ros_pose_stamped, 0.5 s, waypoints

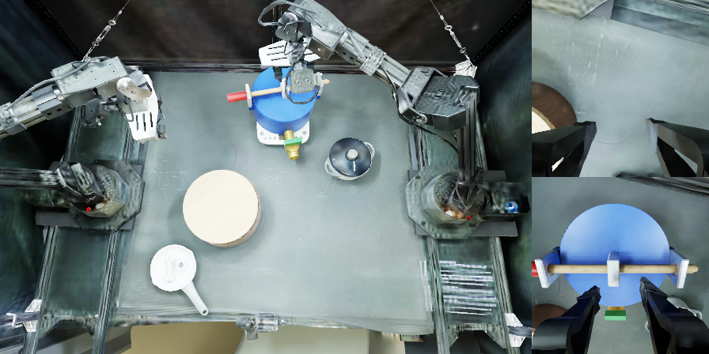R 279 -34 196, 0 1 -100, 20 -98 -1, 41. L 130 274 194, 0 1 -100, 98 21 0, 42. Camera -211 12 924, 29 1 -96, 2 -100 0
right_pose: {position: {x: 0.2792, y: -0.0336, z: 0.1960}, orientation: {x: -0.995, y: -0.101, z: 0.002, w: 0.004}}
right_gripper: {position: 0.0413}
left_pose: {position: {x: 0.1299, y: 0.2742, z: 0.1937}, orientation: {x: -0.627, y: -0.779, z: -0.002, w: 0.002}}
left_gripper: {position: 0.0424}

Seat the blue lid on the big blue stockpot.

right_pose: {position: {x: 0.2793, y: -0.0286, z: 0.1653}, orientation: {x: -0.995, y: -0.100, z: 0.006, w: -0.006}}
right_gripper: {position: 0.0423}
left_pose: {position: {x: 0.1301, y: 0.2742, z: 0.1942}, orientation: {x: -0.627, y: -0.779, z: -0.001, w: -0.003}}
left_gripper: {position: 0.0436}
